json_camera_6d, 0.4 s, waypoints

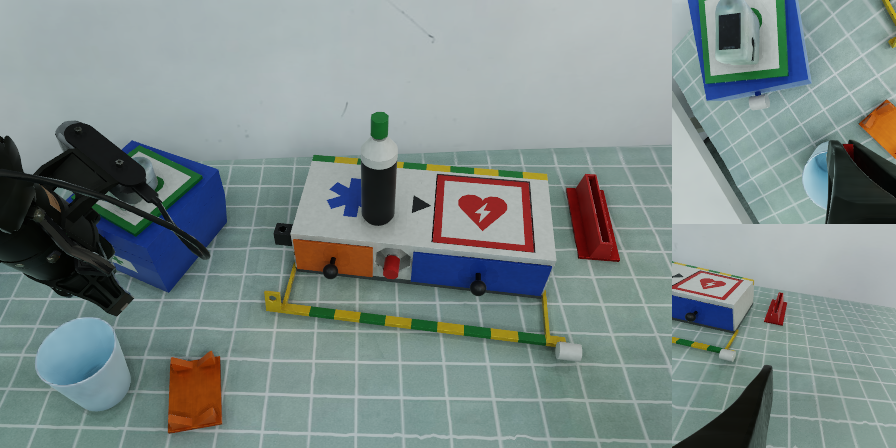R 348 138 396, 9 -51 85, 98 -12 -17, 100. L -218 41 516, 3 33 94, 77 60 -23, 7. Camera 557, -4 -66 -75
{"right": {"position": [0.348, 0.138, 0.396], "rotation": [-0.190, -0.851, -0.489, 0.978, -0.119, -0.174], "gripper": 0.100}, "left": {"position": [-0.218, 0.041, 0.516], "rotation": [0.638, -0.732, 0.237, 0.769, 0.597, -0.228], "gripper": 0.007}}

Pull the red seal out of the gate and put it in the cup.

{"right": {"position": [0.348, 0.138, 0.396], "rotation": [-0.191, -0.851, -0.489, 0.978, -0.119, -0.174], "gripper": 0.100}, "left": {"position": [-0.246, 0.070, 0.503], "rotation": [0.696, -0.659, 0.286, 0.718, 0.654, -0.241], "gripper": 0.000}}
